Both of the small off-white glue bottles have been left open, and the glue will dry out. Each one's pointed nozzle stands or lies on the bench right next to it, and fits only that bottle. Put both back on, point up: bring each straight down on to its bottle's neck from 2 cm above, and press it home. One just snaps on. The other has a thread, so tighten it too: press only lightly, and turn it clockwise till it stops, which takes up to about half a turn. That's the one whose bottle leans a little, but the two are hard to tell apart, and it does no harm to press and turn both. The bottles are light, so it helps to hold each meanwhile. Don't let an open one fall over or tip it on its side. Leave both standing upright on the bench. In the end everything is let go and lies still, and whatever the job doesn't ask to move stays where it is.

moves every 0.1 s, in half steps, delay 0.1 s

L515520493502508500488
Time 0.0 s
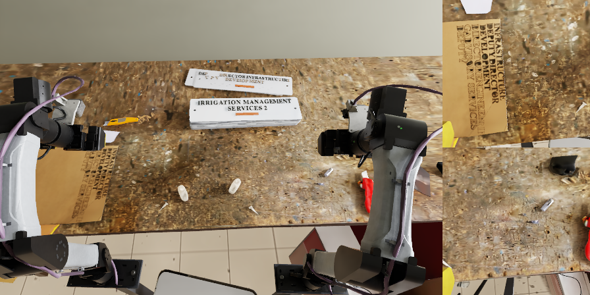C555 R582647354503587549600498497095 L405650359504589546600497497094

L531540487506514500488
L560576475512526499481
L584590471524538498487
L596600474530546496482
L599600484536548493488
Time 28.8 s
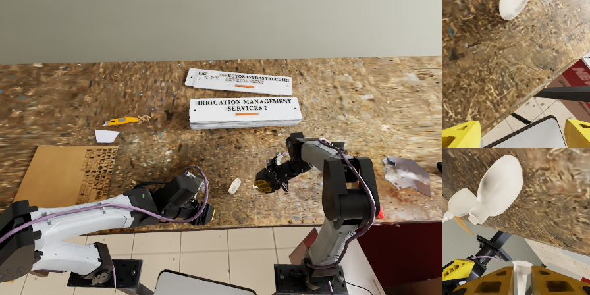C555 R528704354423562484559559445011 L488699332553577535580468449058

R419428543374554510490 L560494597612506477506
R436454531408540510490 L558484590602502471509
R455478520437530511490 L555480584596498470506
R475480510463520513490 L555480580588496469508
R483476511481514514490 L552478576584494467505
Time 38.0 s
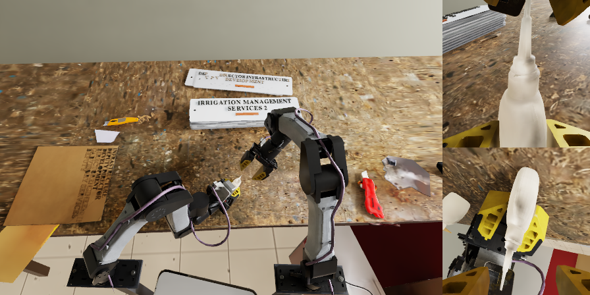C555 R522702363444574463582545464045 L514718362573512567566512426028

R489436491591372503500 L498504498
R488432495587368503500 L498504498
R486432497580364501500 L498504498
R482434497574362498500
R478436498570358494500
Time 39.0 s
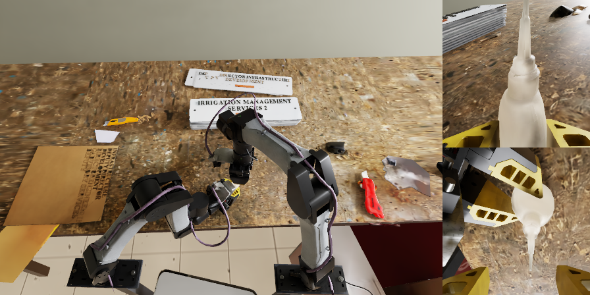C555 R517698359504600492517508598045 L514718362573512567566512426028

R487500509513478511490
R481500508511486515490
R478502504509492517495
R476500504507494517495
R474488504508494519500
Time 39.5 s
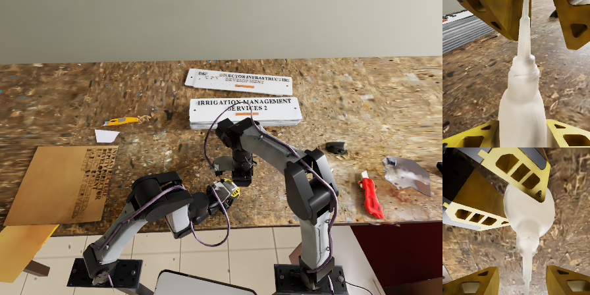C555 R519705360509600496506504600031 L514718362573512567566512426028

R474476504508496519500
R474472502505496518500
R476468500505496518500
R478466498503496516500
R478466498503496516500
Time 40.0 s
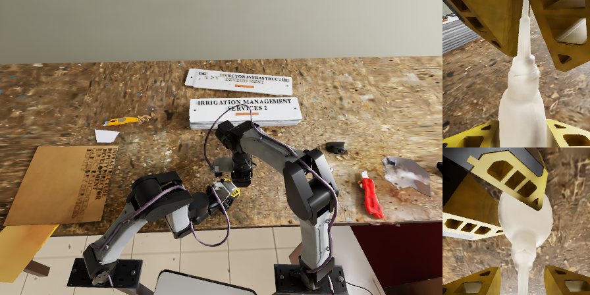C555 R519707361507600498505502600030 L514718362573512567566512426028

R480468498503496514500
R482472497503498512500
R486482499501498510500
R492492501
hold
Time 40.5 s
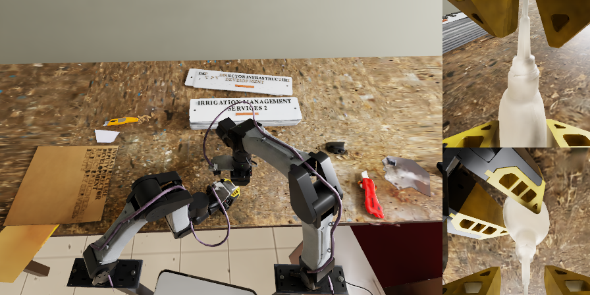C555 R516703360501600499503501600030 L514718362573512567566512426028

hold
hold
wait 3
R500504502500502498494
R498506504500500498494
R498510504500502498492
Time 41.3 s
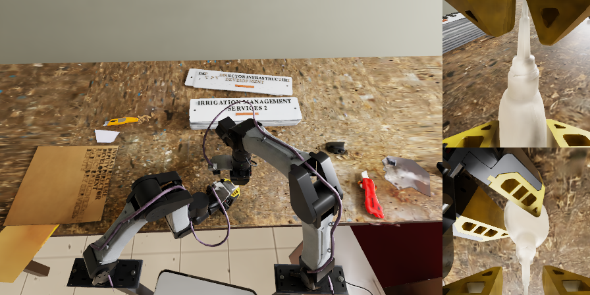C555 R516703360500600499503501600026 L514718362573512567566512426028

R500516502500502498495
R502518502500502498495
R502520502
R504520500498502496494
R506520498498502496495
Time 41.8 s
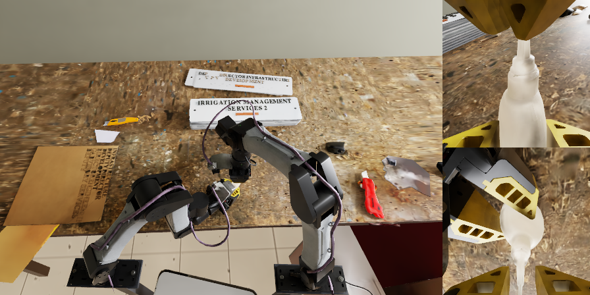C555 R515703361499600501503499600016 L514718362573512567566512426028

R506520496496502496485
R506520496496502496487
R506520496
R506520496
R506518496
R505518494496500494496
R505518494496500494496
R505518494496500496496
R505518494496500496496
R507518493496500494496
R507518493496500494496
R507518493496500494496
R507518493496500494496
R507518493496500494496
R507518493496500494496
R507518493496500494496
R507518493496500494496
R507520491491506493496
R509522489489512491496
R509522491489528491496
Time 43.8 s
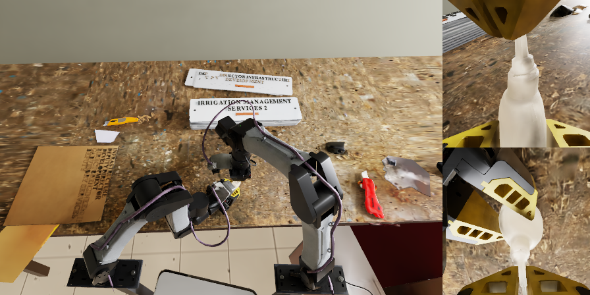C555 R515703361499600501503499600005 L514719362573512567566512426028

R507522493489542491496
R507522493491562491496
R507522493491578491496
R507522493491596493496
R507522493491610493496
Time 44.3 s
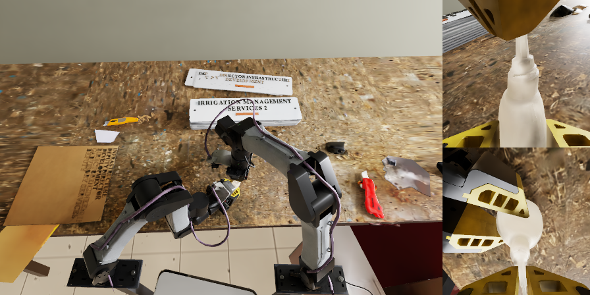C555 R515703362500600500533500595005 L514719362573512567566512426028

R505522492493622493496
R505522492493632493496
R505522494493636493496
R505520494493638493496
R505520494493638493496
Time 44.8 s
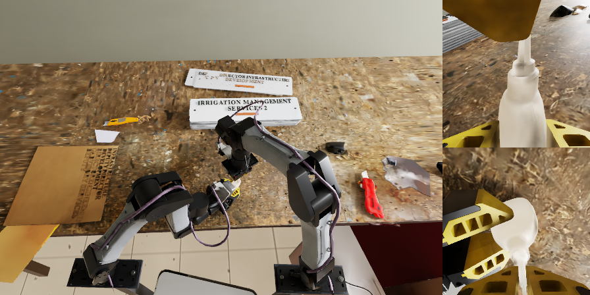C555 R515703362501600500587500549005 L514719362573512567566512426028

R505518494493638493496
R503518494496640494496
R503518494496640494496
R502514496496640496496
R500510498498640498496
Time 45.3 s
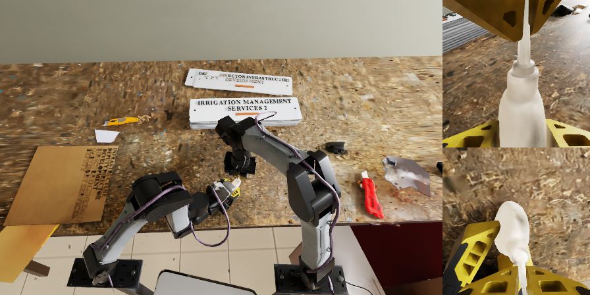C555 R516704362501600499596498471005 L514719362573512567566512426028

R498504500500626500496
R496500502500610500496
R498500502500576500496
R496500502500552502496
R498500502500532500496 L500500502498500498504
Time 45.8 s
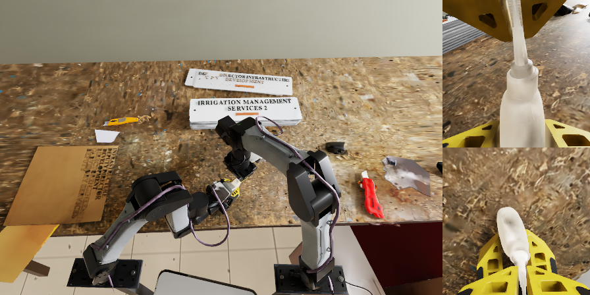C555 R515703362501600498563498423005 L514719362573512567566513426027

R498500502500522500496
R498500502500516500496
R498500502500514500496
R498500502500514500496
R498500502500512500516 L502498500500500498490
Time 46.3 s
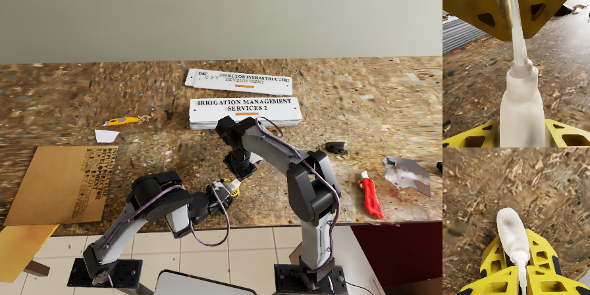C555 R515703362501600498558498419005 L514719362573512567566513426026

R498498502500512500516
R498498502500510500528 L500498500500500498514
R500494502500504500517
R500472502502500500509 L500498500500500500505
R500452502 L504492498504502500495
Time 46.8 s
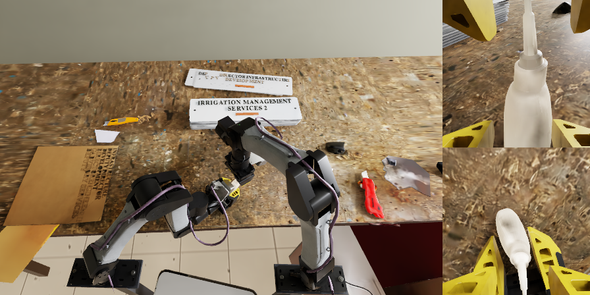C555 R515704361501600497553497415035 L513720362573514567567509426038

R500420502502498500519 L504490498506502501509
R502398502502496500519 L502490500508500501511
R506404496500496500530 L485486483506498501537
R509422489496496496521 L467482467504498504531
R513456483494496495511 L452466450501488508517
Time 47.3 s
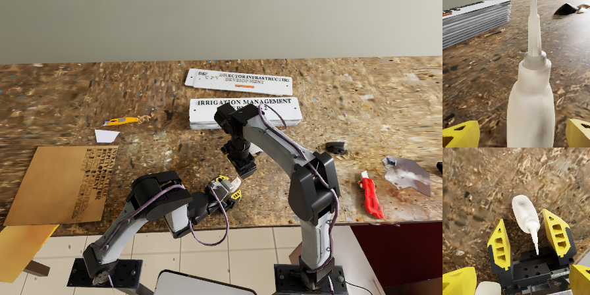C555 R513690364498600501552502415069 L512719362572514568568509427066

R511476485494496495500 L447448440497480510500
R511490487496496496500 L458436455501480508500
R507492491 L468426481504480500500
R506490496 L485420509509482485500
R504492496 L498420520512484479500
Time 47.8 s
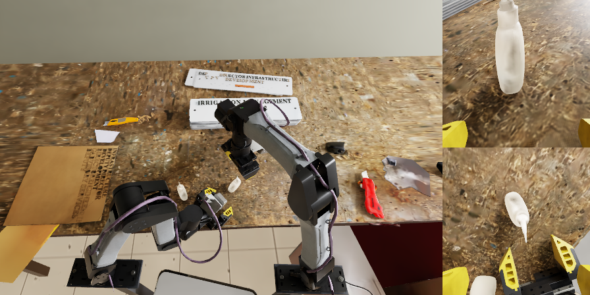C555 R514687362500600498552499415074 L502721349565531569568516429075

R504492496 L508418521514488473500
R502492498 L512416521514490471500
R502492500 L514416521514490471500
R502492502 L514416519514492471500
R500492502 L515420517514494471500
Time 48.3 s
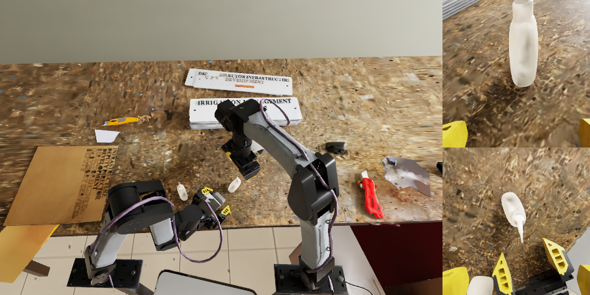C555 R515687362500600497553497415074 L500720350561532572571518432075

R500492502 L517432513512496473500
R500492502 L515450509508498479500
R500492502 L512466505507500483500
R500492502 L510476503505502488500
R500492502 L506484501503502494500
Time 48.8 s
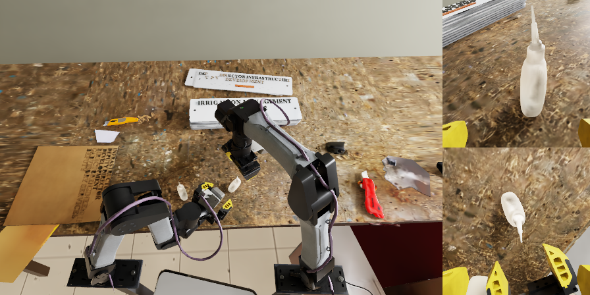C555 R515687362500600497553497416074 L501712352562522575575514435075

R500494502 L504494500
hold
L502504498
hold
hold
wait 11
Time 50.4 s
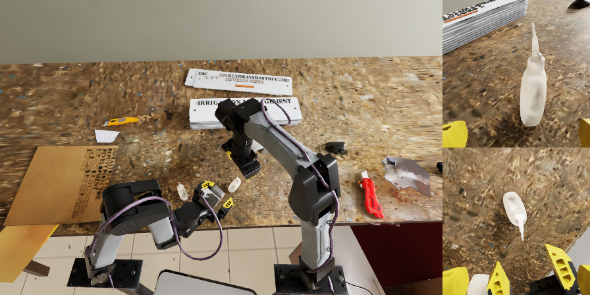C555 R515686362500600498554499416074 L502711352562520576575513435075

hold
hold
hold
hold
hold
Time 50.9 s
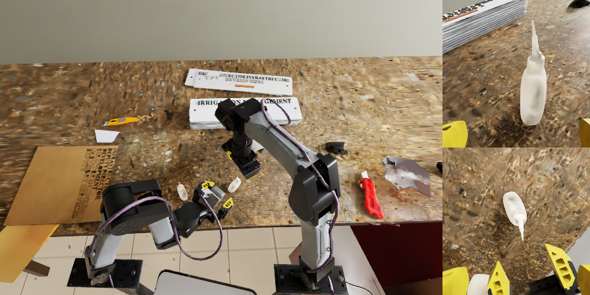C555 R515686362500600498554499416074 L502711352562520576575513435075

done
